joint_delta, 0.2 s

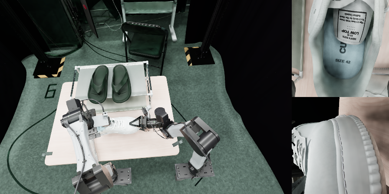R joints 34 101 33 48 -50 69, 254 94 116, 8 97 -22, 8 -23 -97, 64. L joints 22 73 71 -75 12 100, 238 290 191, 27 -11 -96, -95 -20 -24, 98. Camera -89 42 995, 51 -3 -86, -8 -100 -1

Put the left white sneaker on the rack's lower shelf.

R555513444660708618469 L587409475468491320501
